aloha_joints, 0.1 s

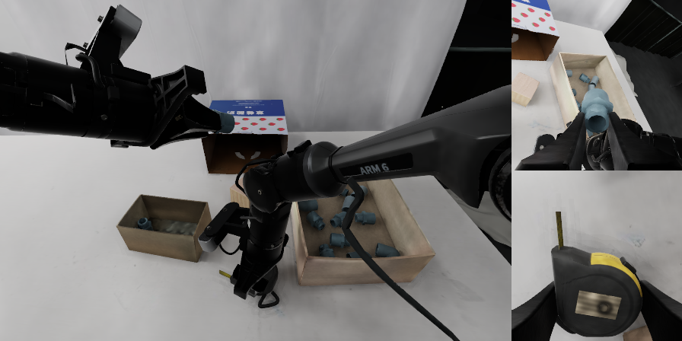R joints 44 109 -63 8 46 -21, 220 -28 37, 0 9 -100, 90 -43 -4, 68. L joints -34 64 -57 -13 27 -28, 254 40 323, 59 -65 -49, -34 -74 58, 19. Camera -33 -29 482, 77 1 -63, 1 -100 -1
[-0.594, 1.109, -1.000, -0.229, 0.467, -0.482, 0.19, 0.775, 1.897, -1.103, 0.131, 0.795, -0.373, 0.68]

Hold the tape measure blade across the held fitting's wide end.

[-0.594, 1.109, -1.000, -0.229, 0.467, -0.482, 0.00, 0.790, 1.947, -1.107, 0.092, 0.738, -0.355, 0.26]
